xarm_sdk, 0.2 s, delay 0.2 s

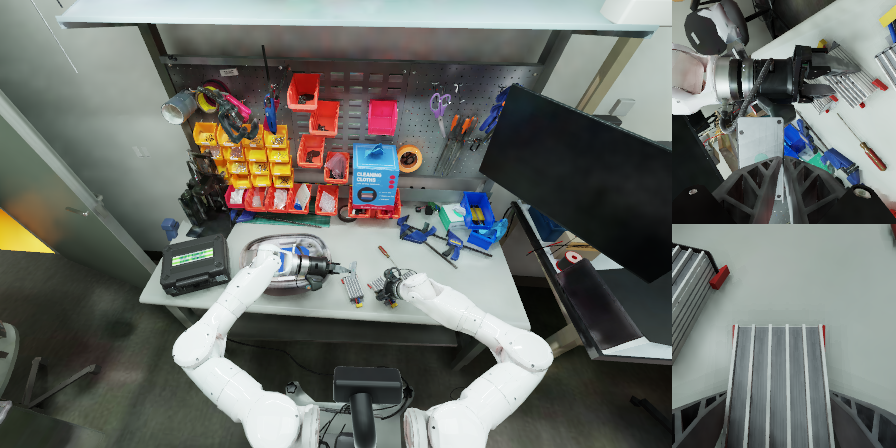R 516 -116 17, 47 32 -82, 56 -83 0, 57. L 489 35 211, 15 -92 -37, 47 39 -79, 2. Camera -93 56 1112, 66 3 -75, 3 -100 0
right.set_servo_cartesian([516.2, -115.5, 17.1, -180.0, -34.8, 34.2])
right.set_gripper_position(580)
left.set_servo_cartesian([488.6, 34.7, 210.6, -115.0, 29.3, 176.4])
left.set_gripper_position(17)

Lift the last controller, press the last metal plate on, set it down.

right.set_servo_cartesian([516.5, -116.0, 35.7, -180.0, -34.8, 34.4])
right.set_gripper_position(156)
left.set_servo_cartesian([491.0, 13.2, 200.3, -114.1, 28.6, 175.9])
left.set_gripper_position(0)
